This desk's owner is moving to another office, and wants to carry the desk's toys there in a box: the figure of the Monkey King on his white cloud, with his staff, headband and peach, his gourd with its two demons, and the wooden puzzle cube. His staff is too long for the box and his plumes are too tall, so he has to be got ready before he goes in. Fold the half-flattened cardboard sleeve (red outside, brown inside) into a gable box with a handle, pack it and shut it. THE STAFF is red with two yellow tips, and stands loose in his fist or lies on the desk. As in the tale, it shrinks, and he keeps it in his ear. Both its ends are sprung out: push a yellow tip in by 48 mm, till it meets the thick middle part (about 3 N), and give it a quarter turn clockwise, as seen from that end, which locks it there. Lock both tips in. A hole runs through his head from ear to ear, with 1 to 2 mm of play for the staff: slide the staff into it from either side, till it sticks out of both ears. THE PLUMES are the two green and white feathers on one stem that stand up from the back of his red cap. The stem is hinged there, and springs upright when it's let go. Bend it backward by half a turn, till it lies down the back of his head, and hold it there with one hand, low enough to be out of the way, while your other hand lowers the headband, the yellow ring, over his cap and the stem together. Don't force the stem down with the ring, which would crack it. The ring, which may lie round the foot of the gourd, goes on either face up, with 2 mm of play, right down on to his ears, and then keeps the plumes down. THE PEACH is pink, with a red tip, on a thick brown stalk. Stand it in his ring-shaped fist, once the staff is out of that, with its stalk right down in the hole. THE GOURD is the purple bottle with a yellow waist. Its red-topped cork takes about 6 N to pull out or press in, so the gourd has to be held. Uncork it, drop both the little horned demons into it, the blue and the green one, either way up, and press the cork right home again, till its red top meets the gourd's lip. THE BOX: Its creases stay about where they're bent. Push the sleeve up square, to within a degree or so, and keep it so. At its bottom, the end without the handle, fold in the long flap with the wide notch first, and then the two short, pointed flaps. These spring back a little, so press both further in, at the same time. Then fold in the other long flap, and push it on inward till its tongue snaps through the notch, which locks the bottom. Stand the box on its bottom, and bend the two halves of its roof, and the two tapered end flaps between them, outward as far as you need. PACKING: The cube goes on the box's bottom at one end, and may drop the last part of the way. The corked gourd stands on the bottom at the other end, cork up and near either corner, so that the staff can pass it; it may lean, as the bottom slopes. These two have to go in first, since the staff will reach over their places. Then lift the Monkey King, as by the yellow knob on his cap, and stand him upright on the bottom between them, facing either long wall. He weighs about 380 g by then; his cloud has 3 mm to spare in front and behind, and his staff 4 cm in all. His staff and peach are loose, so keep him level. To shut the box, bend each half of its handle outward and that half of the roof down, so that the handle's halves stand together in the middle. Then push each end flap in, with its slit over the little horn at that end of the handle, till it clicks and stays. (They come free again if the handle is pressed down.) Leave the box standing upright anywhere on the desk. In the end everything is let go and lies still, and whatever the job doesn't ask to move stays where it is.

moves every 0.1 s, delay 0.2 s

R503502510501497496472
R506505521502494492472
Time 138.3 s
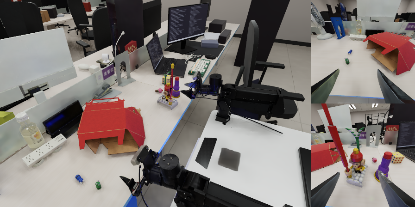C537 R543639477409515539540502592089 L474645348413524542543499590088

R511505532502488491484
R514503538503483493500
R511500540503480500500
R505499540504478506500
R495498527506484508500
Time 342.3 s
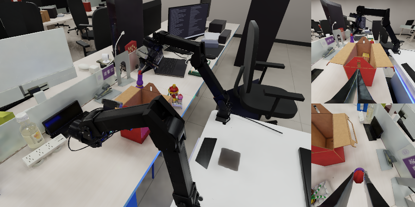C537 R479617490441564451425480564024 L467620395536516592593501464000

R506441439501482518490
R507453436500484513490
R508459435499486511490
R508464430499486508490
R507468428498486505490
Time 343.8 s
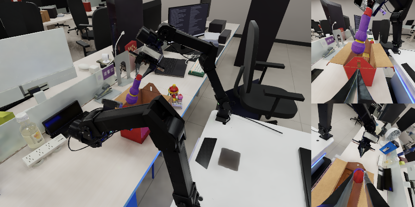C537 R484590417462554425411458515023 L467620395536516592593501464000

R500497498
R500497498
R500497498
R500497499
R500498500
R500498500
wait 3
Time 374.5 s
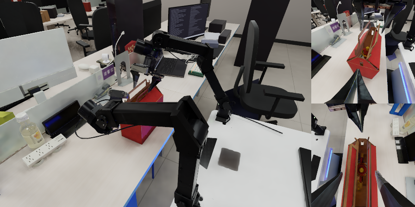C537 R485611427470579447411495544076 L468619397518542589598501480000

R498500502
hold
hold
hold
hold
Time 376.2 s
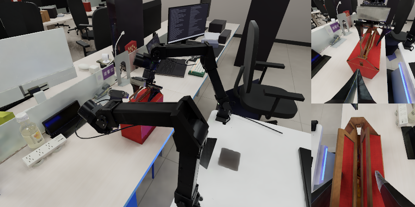C537 R484627427471582450413499549076 L468619397518542589598501480000

R503503500
R503502500
R503502500
R503502500
R503502500
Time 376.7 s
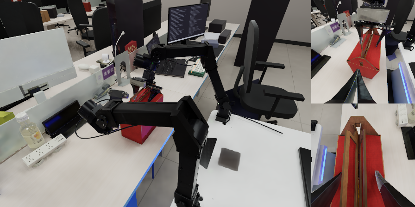C537 R484627427471581450413499549076 L468619397518542589598501480000

R502502500
R502502500
R502502500
R502501500
hold
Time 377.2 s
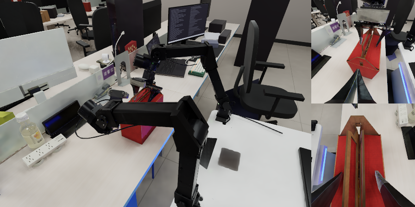C537 R484628427471581450413499549076 L468619397518542589598501480000

hold
hold
R500500500500500500460
R499500500500500500460
R498499500500500501460
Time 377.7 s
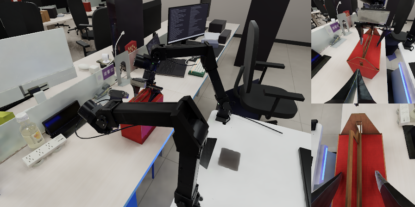C537 R485628427472582450413500548069 L468619397518542589598501480000

R497499500500500502460
R497499500500500502470
R498498499500500501487
R501498498
R501499498
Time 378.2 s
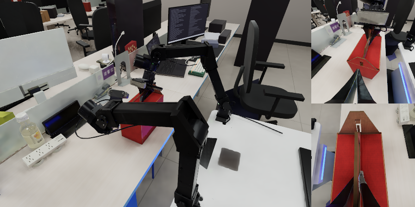C537 R484628427472583451413499549005 L468619397518542589598501480000

R501499498
R501499498
hold
R500499498
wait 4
R500498499 L502500504500501500500
R500497499 L504500509500502500500
R500495499 L506500515500503501500
R500494499 L506500519500503501500
R500494499 L506502519
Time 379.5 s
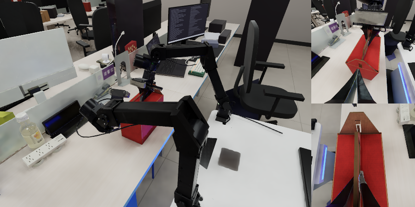C537 R485628427472583451413500549006 L470619399520542589598501478000

R500494500 L505502517
R499495500 L505505516
R499495500 L504507515
R498495501 L503506511
R498495501 L501504507
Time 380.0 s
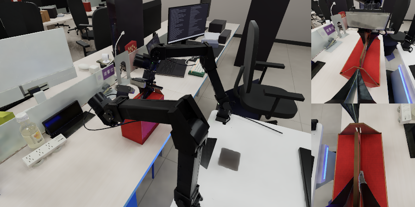C537 R485628427474583451413501549006 L474620407522541588597501475000

R498495500 L499503503
R498496500 L498502501
R498496500 L498502501
R498497500 L498502501
R498497500 L498502500
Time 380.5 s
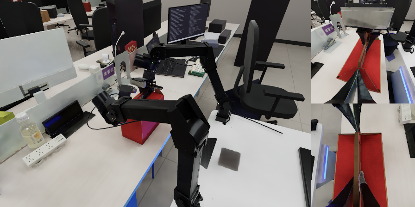C537 R485627427474583451413501549006 L475621409522541588597501475000

R498497500 L498502500
R498497500 L499502500
R498497500 L499502500
R499498500
R499498499 L499502500
R499498499
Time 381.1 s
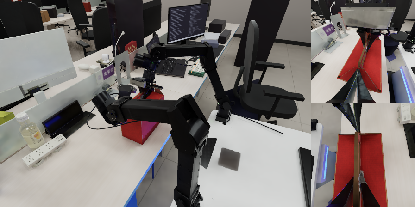C537 R485627427473583451413501549006 L474621410521541589597502476000

R499498499
R499498499
R499498499
R499498499
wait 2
R499499499499500501520 L499500497
R499499499499500501520 L498499495
R501502501501500499514 L496496489
R506516508505502494500 L492492484
R508505512505502493500 L489492478
R508488514504502495500 L489491475503503500500
R509473515502501498500 L493490481504503500500
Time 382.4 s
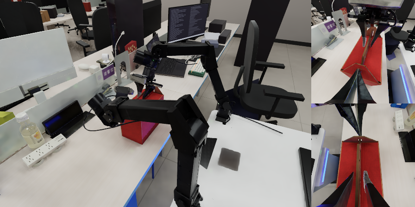C537 R484623426470580448412499548024 L471622405519545587598500478000

R510472515 L498490487504503501500
R512474516499502499500 L501490495505503501500
R513474516496503500500 L502490499505503501500
R520477530490506504500 L502490502505503501500
R527478542485508509500 L503489502505503501500
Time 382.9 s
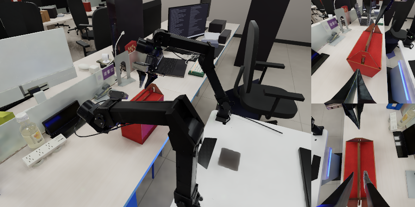C537 R487610432468580449414498551024 L467622397520546587598499478000

R528493552483510513500 L503489502505503500500
R525506553483509515500 L503490502505502500500
R518525541482509515500 L502493501503501501500
R513535530481509516500 L500496501
R503528512487506513500 L501496500
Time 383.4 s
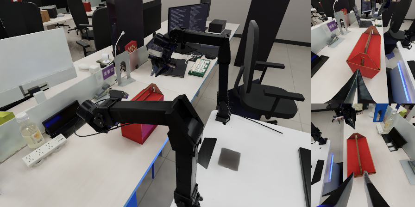C537 R500608454449560439423500564024 L468620398521543588597500476000

R496517502493504509500 L500498500
R495505497497501505500
R497502498
hold
R500502499
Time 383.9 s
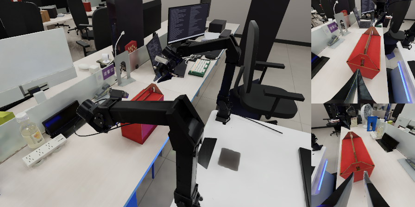C537 R502618458437543436428499570024 L468620398521542588597501476000

R501502499
R501502499
R501502499
hold
hold
hold
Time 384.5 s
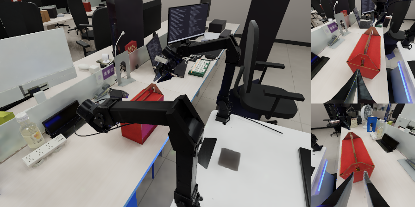C537 R502618458437543435428499570024 L468620398521542588597501476000

hold
R500500500500500500477
R500500500500500500477
R500500500500500500489
hold
hold
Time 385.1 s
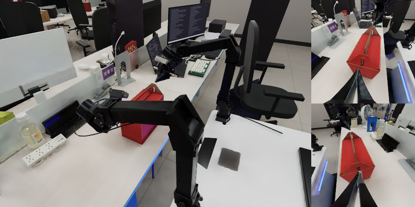C537 R502618458437542435428499570000 L468620398521542588597501476000

hold
R496500490
R492500481500501500500
R489500479
R487500484501503501500
R487504486
R487506486
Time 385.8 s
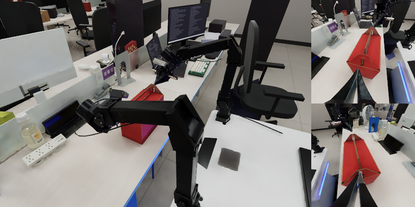C537 R500619451438542434427501569000 L468620398521542588597501476000

R491504493
R495502500
R500499509
R504495514
R511495524
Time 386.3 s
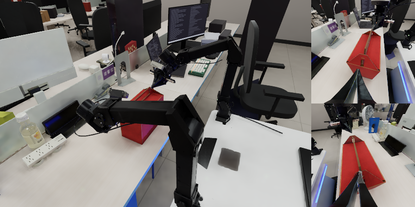C537 R497620446437541434428501570000 L468620398521542588597501476000

R516495530
R515496525
R511496517
R506498507
R502499503
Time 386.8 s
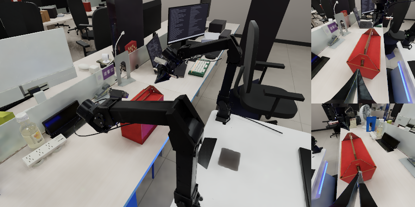C537 R502619457436542436430502571000 L468620398521542588597501476000

hold
hold
hold
hold
hold
hold
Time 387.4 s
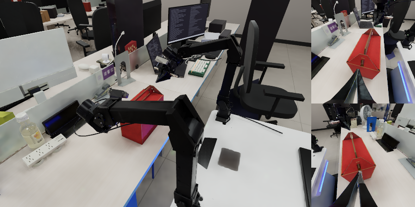C537 R503618458436542436429501571000 L468620398521542588597501476000

R509495511501504500540 L497496487500496499540
R518492520500508500540 L494492474500491499540
R535492535500518500540 L492494452500481499540
R546496544500525499540 L491498438500474498540
R549498548500527499527 L488500432500470498527
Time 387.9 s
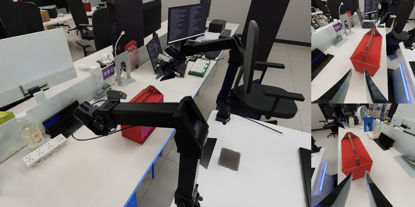C537 R508616463431542441435500576037 L466617391513542590599502485036

R547502547500526499512 L488502434500471499513
R535504534499519499500 L492504451500479498500
R524502522499513499500 L494503467500486498500
R511500509499506500500 L498504486500494498500
R505501502 L501504495500498498500
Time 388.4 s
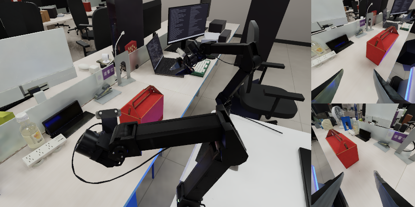C537 R528615483414542471468500595070 L461616363475541588597503526069

L501504500
L501503500
L501503500
L501503500
L501503500
hold
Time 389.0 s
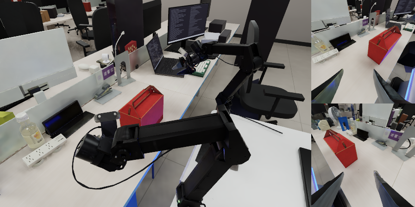C537 R530615484413542474471500596070 L461616361473542587596502529069

hold
hold
hold
hold
hold
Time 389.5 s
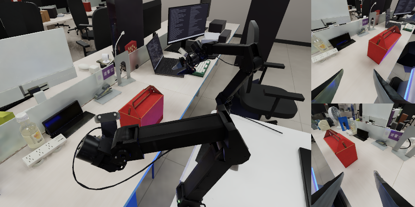C537 R530616484413542474471500596070 L461617361473542587596502529069

hold
hold
hold
hold
hold
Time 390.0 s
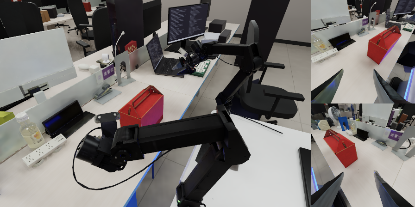C537 R530616484413542474471500596070 L461617361473542587596501529069

hold
hold
hold
hold
hold
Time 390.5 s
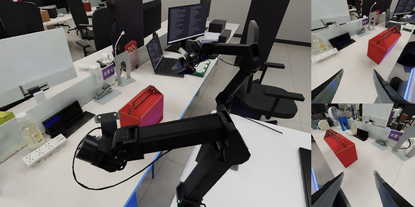C537 R530616484413542474471500596070 L461617361473542587596501529069

done
